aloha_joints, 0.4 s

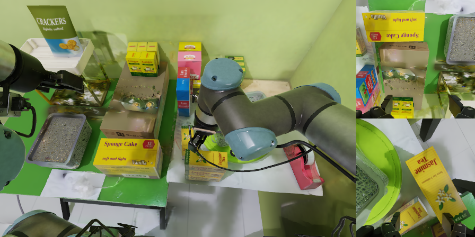R joints 113 -97 116 -112 -86 -34, 338 -2 207, 0 7 -100, -84 54 4, 66. L joints 72 -125 112 -103 -82 -16, 375 360 419, 45 0 -89, 0 100 0, 87. Camera 73 37 771, 53 6 -85, 5 -100 -4
[1.260, -2.186, 1.962, -1.792, -1.438, -0.276, 1.00, 1.967, -1.685, 2.031, -1.946, -1.509, -0.597, 0.76]

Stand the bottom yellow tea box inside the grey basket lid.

[1.260, -2.186, 1.962, -1.792, -1.438, -0.276, 1.00, 1.991, -1.576, 1.966, -1.962, -1.539, -0.375, 0.75]
